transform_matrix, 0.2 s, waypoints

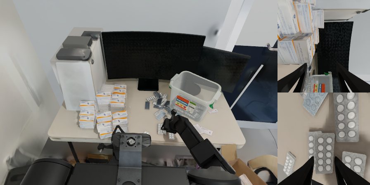R 520 -176 21, 26 42 -87, -2 -90 -44, 38. L 403 99 160, 98 19 -4, 4 -2 100, 56. Camera -124 -22 945, 73 2 -69, 4 -100 1
right matrix: 0.965 -0.021 0.262 0.520 -0.134 -0.896 0.423 -0.176 0.226 -0.444 -0.867 0.021; gripper: 0.038
left matrix: -0.191 0.043 0.981 0.403 0.981 -0.016 0.191 0.099 0.024 0.999 -0.039 0.160; gripper: 0.056

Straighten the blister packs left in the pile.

right matrix: 0.964 -0.014 0.267 0.520 -0.133 -0.892 0.433 -0.176 0.232 -0.452 -0.861 0.021; gripper: 0.032
left matrix: -0.200 0.043 0.979 0.403 0.980 -0.010 0.200 0.098 0.019 0.999 -0.040 0.159; gripper: 0.057
